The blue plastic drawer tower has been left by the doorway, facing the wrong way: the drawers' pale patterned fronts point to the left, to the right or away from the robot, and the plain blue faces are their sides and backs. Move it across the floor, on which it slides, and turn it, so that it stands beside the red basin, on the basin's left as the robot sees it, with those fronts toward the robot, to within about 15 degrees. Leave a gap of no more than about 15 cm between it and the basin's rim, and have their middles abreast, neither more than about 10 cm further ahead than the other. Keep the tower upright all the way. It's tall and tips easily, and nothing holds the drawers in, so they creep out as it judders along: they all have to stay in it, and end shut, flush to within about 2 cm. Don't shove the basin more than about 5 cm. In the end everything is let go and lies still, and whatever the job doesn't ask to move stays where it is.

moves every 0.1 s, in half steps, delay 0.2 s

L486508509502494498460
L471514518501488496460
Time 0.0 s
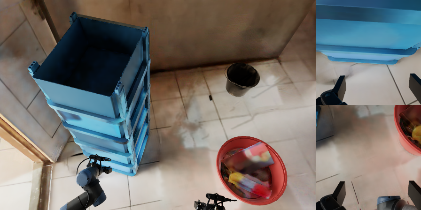C557 R576819303506588546599501484088 L423855363510587548598499482088

L445528532502478491460
L431536541502474489460
L404544549504464481460
L388546552503458477460
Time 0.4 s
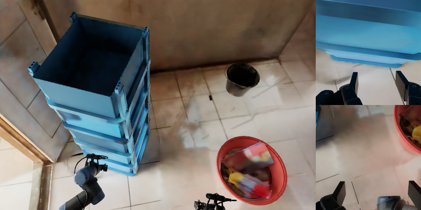C557 R576819303506588546599501484088 L415859368508586550600495493043

L374546551506454470471
L374544551506454468485
L373544549509456467500
L375550549512458469500
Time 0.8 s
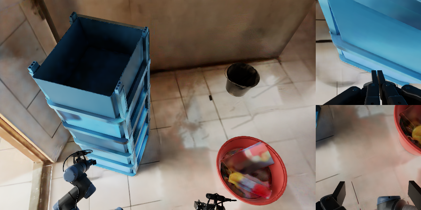C557 R576819303506588546599501484088 L393867377508583555596478520000

L379558548517462472500
L382564550518462472500
L388566559518464470500
L391564566520464467500
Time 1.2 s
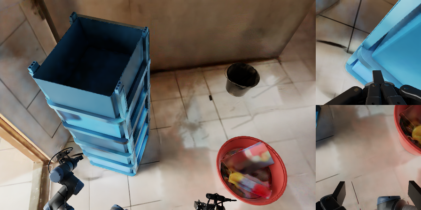C557 R576819303506588546599501484088 L374876385508577563584461538000

L403554582516468460500
L410546595513472454500
L430548611512478452500
L447558616513480454500
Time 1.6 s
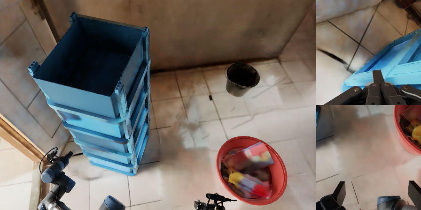C557 R576819303506588546599501484088 L354887398509568573563439549000

L487564613520484461500
L512564606525486466500
L547550607531494473500
L562536609533500473500
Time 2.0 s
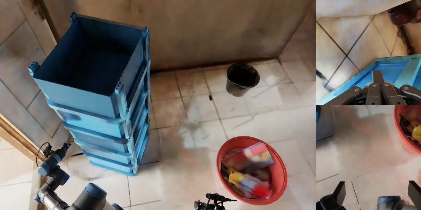C557 R576819303506588546599501484088 L347898421517554583535418546000

L570514620530510475500
L567508625525516474500
L564502629520522477500
L564504628516524478500
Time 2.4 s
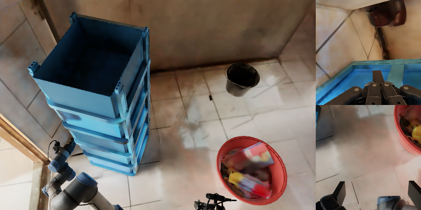C557 R576819303506588546599501484088 L357902439525536590523408530000

L566506627512526479500
L570510626508526480500
L571512614506526480500
L570512600503524483500
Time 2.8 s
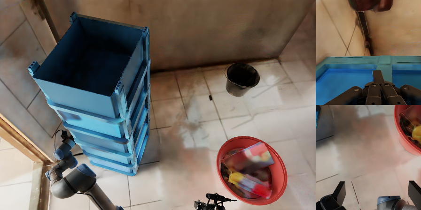C557 R576819303506588546599501484088 L370903466545521587512402517000

L559512575501520485500
L554512562500518490500
L539510541500512492500
L531508528501508496500
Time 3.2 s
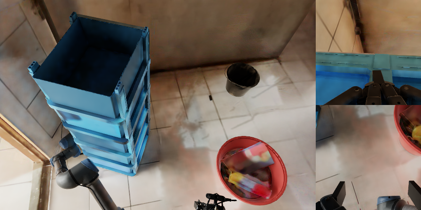C557 R576819303506588546599501484088 L382905481558515580505401514000

L515506511
L507502505
hold
hold
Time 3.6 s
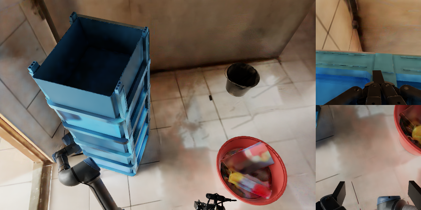C557 R576819303506588546599501484088 L385906485561513578504401514000

L506502499
L511502496500502498500
L515502493
L513500495
L512498498500502500500
L510496498
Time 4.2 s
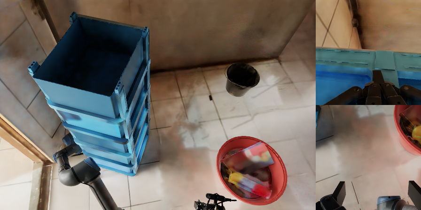C557 R576819303506588546599501484088 L387907484562513577503401514000

L512496498502504500500
L512496498
L512494499502504500500
L514498499502504500500
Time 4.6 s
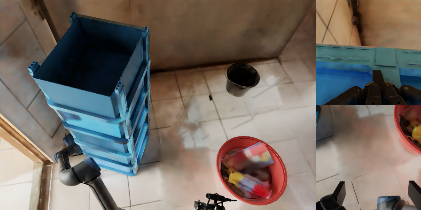C557 R576819303506588546599501484088 L389906484563513577503401514000

L520498500502506500500
L527496500502508500500
L531498500502508500500
L531498500502506500500
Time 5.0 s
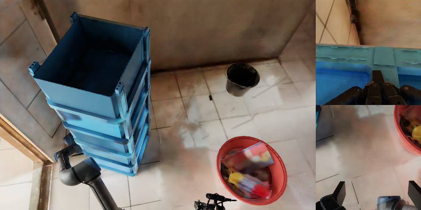C557 R576819303506588546599501484088 L391906484565512575503401512000

L533498499502506500500
L535498499502506500500
L535498499502508500500
L536498498502508498500
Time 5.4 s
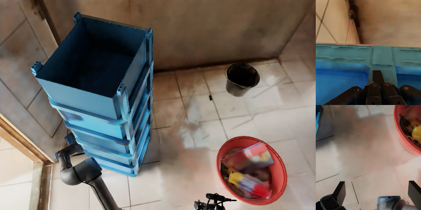C557 R576819303506588546599501484088 L395905484567511574504401511000

L535500499502508498500
L534500497502506498500
L534498497502506500500
L534498497502506500500
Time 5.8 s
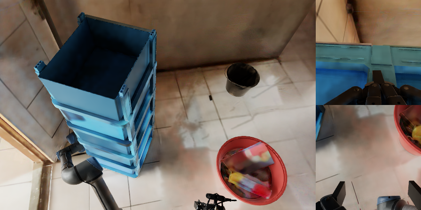C557 R576819303506588546599501484088 L399905484569510571503401510000

L534498497502506500500
L536498496502506500500
L534498497502506500500
L534498497502508500500
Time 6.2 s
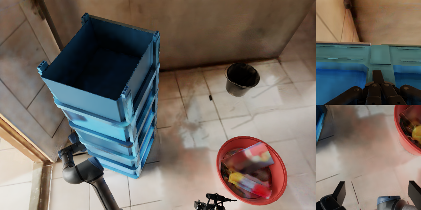C557 R576819303506588546599501484088 L404904483571509570503400509000

L534498497502508500500
L534498497500506500500
L536500496500506500500
L534498497
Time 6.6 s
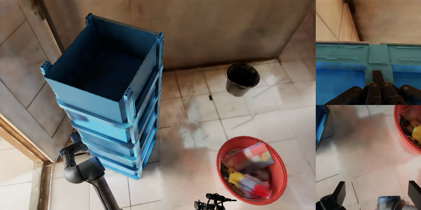C557 R576819303506588546599501484088 L409904483574508567504400508000

L534494495502506500500
L534494495502506498500
L534494495502506500500
L536496494502506500500
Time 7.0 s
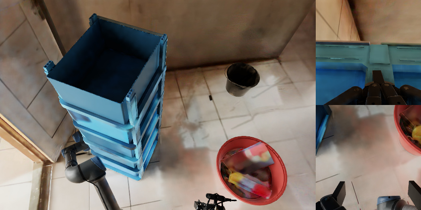C557 R576819303506588546599501484088 L414904482575508566504400508000

L534498495
L500500500500500500500
hold
L490500502
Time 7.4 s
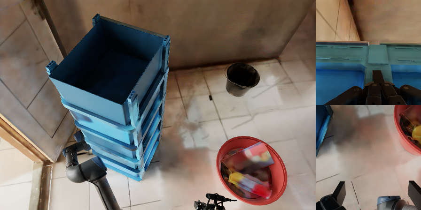C557 R576819303506588546599501484088 L418904482576508564504400507000

L496498501
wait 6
L494506491
L490514484500498500500
L494512483
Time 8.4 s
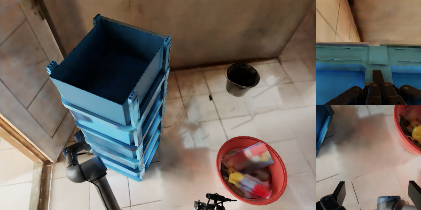C557 R576819303506588546599501484088 L416904482576508564504400508000

L502502491
L505498497502502500500
L509498496
L512498498502504500500
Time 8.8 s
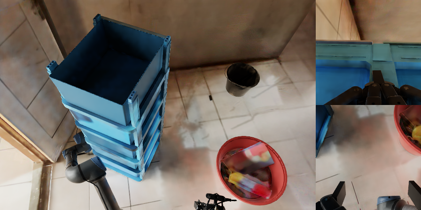C557 R576819303506588546599501484088 L415906480576508565504400508000

L514502497
L514498499502504498500
L518500496
L523498495502506498500
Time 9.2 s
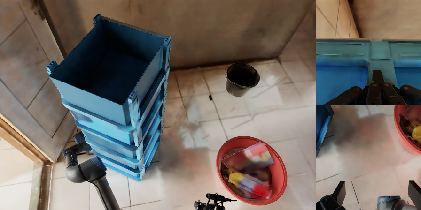C557 R576819303506588546599501484088 L417905479576507564503400506000

L529498494500506500500
L500500500500500500500
L500500500
L480500504
